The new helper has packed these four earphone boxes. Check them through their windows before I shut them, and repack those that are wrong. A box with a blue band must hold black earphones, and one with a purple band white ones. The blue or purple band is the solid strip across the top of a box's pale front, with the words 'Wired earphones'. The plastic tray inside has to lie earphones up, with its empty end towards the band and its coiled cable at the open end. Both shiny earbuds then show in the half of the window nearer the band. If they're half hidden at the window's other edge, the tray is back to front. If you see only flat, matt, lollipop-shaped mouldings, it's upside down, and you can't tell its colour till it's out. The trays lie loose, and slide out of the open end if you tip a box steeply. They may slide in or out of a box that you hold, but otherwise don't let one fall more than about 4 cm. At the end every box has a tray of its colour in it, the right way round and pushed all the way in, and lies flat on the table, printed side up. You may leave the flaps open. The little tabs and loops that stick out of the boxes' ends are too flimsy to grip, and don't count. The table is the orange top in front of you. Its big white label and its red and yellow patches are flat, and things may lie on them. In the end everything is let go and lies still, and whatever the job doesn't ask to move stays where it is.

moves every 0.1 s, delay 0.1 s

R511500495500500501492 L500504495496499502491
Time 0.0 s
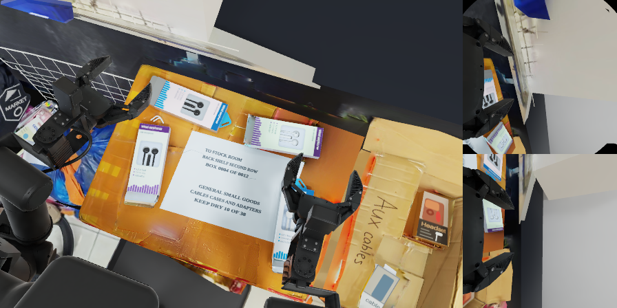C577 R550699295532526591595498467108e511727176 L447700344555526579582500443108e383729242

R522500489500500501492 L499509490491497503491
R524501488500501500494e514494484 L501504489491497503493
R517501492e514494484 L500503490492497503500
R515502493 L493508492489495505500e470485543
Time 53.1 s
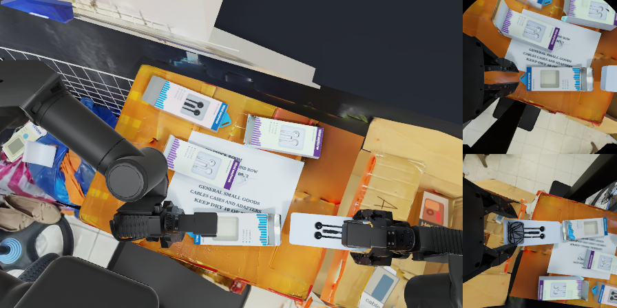C577 R570733254480598503511499599072e567654167 L467740258515599500498501400028e400658308

R498509499 L498502498
R499503499 L499501499
hold
hold
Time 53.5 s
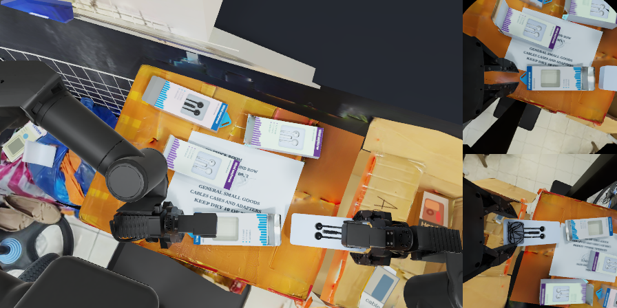C577 R570735253480598503511500599072e567654167 L467740257515599500498500400028e400658308

hold
R495510499 L500500499500500500516
R491519499500501501490 L500500499500500500516
R485519498 L501503499500500500512
R483514498499500499490 L502506500500499501505
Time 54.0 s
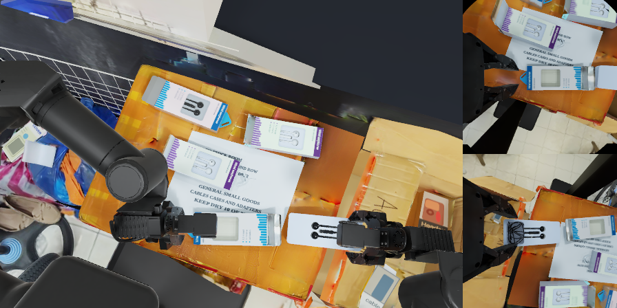C577 R567740253479598503512499599072e567655167 L467741257515599500497500400043e401658308

R481507500 L502509500
R479503500500499498490 L502511500
R481501500 L501513500
R482501499500500499490 L500513500
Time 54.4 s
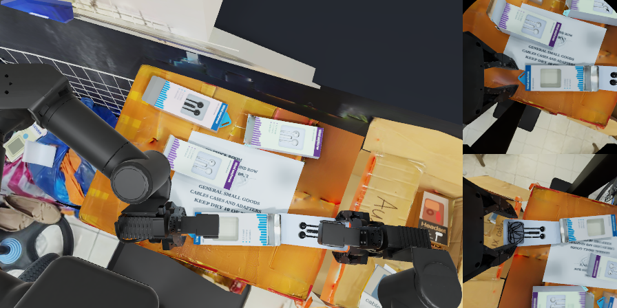C577 R559742254482598503511499599072e567655167 L468745257514599500498500400044e402661308

R486500499 L500512500
R487500499 L500512499
R493500496500500499490 L500507499
R497500494 L500502500
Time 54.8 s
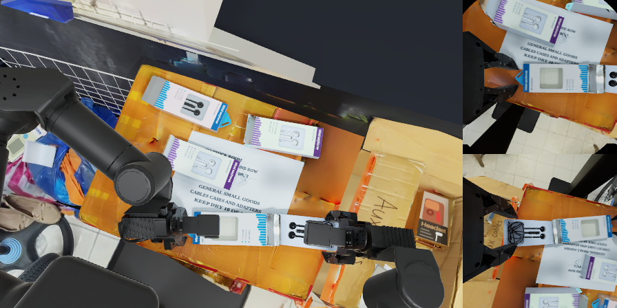C577 R555742253483599503511499599072e567655166 L467749257514599500498500400044e402664308

R498501493 L501500501
R499501492
R498501497499498499490
R498501502499496499490
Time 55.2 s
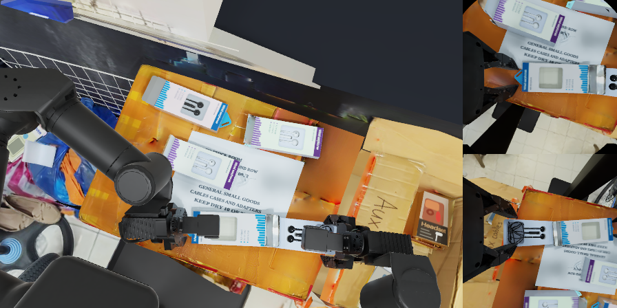C577 R555742251484599503511499599072e567655165 L467749257514599500498500400044e402664308

R497500504500495499490
R498500504500496499490
R498500503
R498500501
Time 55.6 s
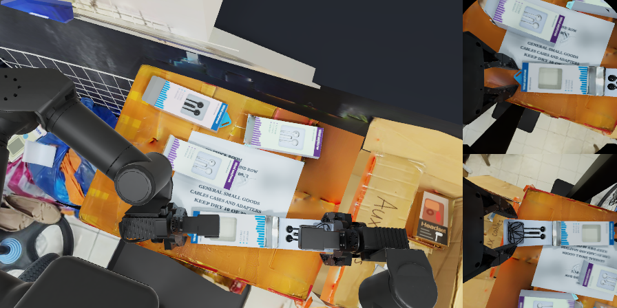C577 R553742253485599502505499600072e567655167 L467749257514599500498500400044e402664308

R500496500
R501492500
R501497501500500504490
R501505501501500508490
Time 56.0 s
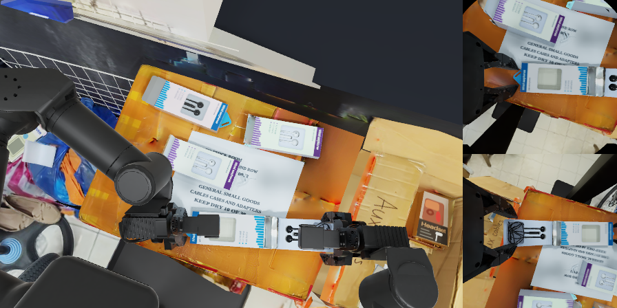C577 R553740253482598501504500600072e567655167 L467749257514599500498500400044e402664308

R503512500501501510490
R501516498500501511490
R499515499499500510490
R497513499499500508490
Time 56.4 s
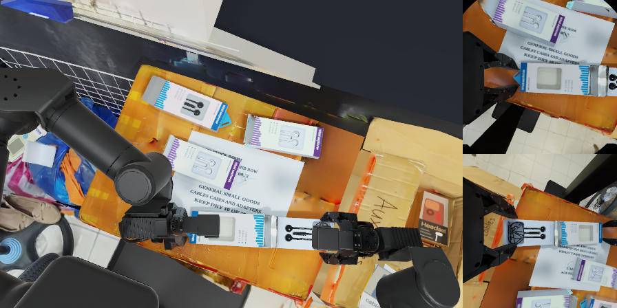C577 R553746253468595502505499600072e568656169 L467749257514599500498500400044e402664308

R497508500500500504490
R496504499
R493501501
R492501501
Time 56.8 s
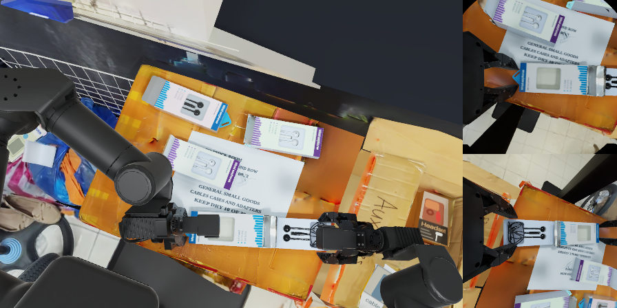C577 R551748253465593502505500600072e568657170 L467749257514599500498500400044e402664308

R492501501
R492500500500499501490
R492500501
R494500500
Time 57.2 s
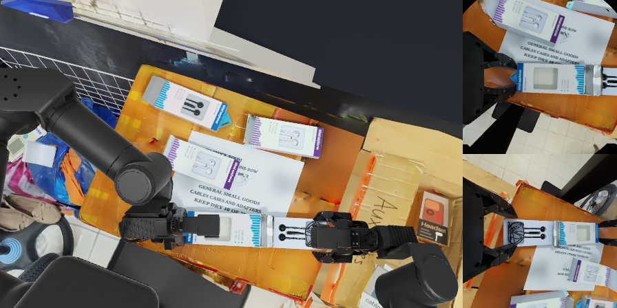C577 R549748254464593502504499600072e568657171 L467749257514599500498500400044e402664308

R497501500
hold
hold
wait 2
R499499500500500500515
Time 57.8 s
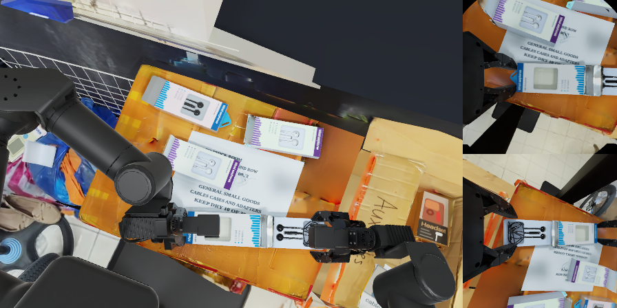C577 R548748254464593502504500600072e568657171 L467749257514599500498500400044e402664308

R500499500500500500515
R506500500500500500512
R513500501500499500506
R523500502
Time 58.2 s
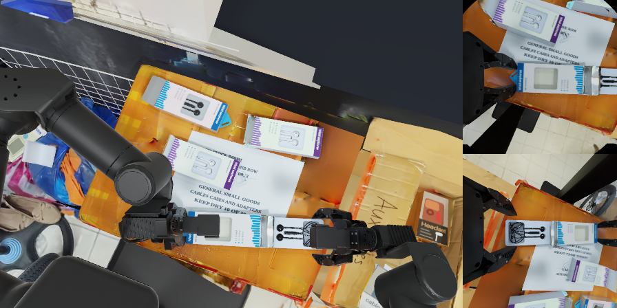C577 R550748254464593502503499600085e568657172 L467749257514599500498500400044e402664308

R530501502500499501500
R526501502
R520501501
R509500501
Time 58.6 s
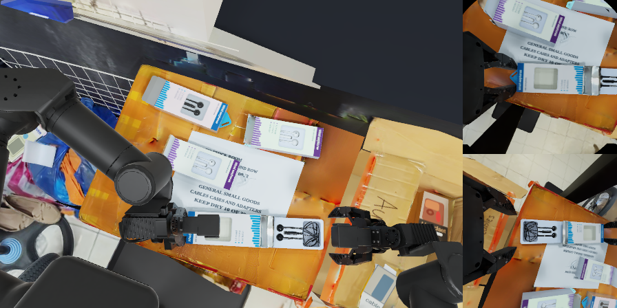C577 R560748255463593501502499600086e569657174 L467749257514599500498500400044e402664308

R504500500
hold
hold
hold
R499500500500499500460
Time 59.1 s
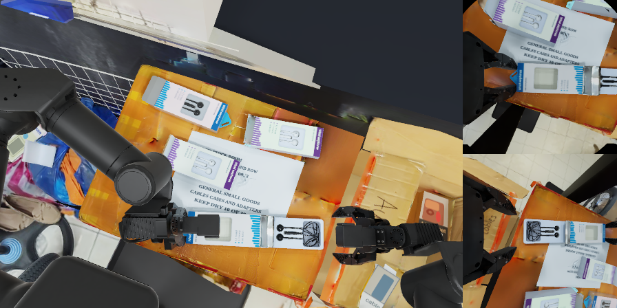C577 R561748255463593501502499600086e569658175 L467749257514599500498500400044e402664308

R498500500500499500460
R493500501500500500460
R488500501500500500469
R482500500500500500481
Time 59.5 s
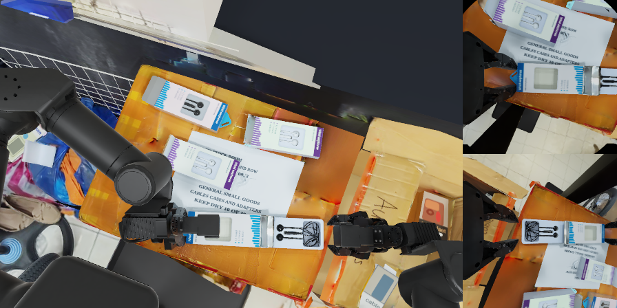C577 R558748255462593501502500600039e569658175 L467749257514599500498500400044e402664308

R479500500500500500490
R475499501500499503500
R472499501501500506500
R470500501501500508500
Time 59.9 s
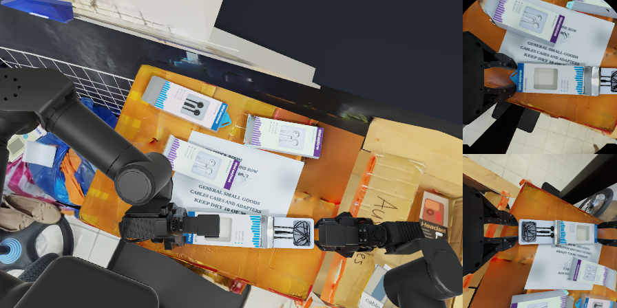C577 R548748256459591502502499600029e569658174 L467749257514599500498500400044e402664308

R470501499500500509500
R470501499499499510500
R469501499500499510500
R471502499500500507500
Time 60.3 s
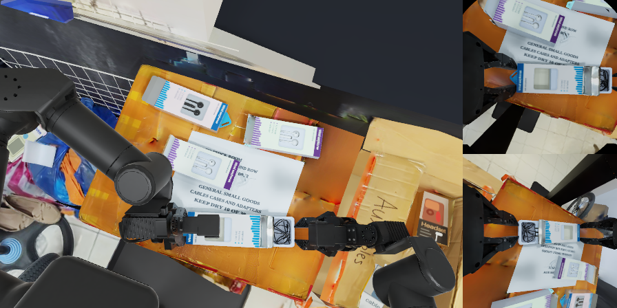C577 R536748256446584502502499600029e569659175 L467749257514599500498500400044e402664308

R470501498499500505500
R470501499
R471501499
R475501499
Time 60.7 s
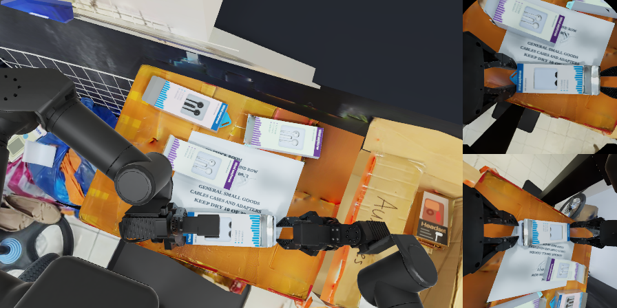C577 R524748256443582502503500600029e569659175 L467749257514599500498500400044e402664308

R478501499
R483501499
R486501499
R487501500
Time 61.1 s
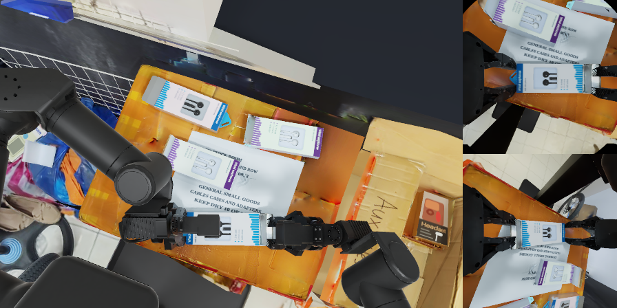C577 R518748256443582501502500600029e569659176 L467749257514599500498500400044e402664308

R487500499
R492500499
R496500499
R507499499
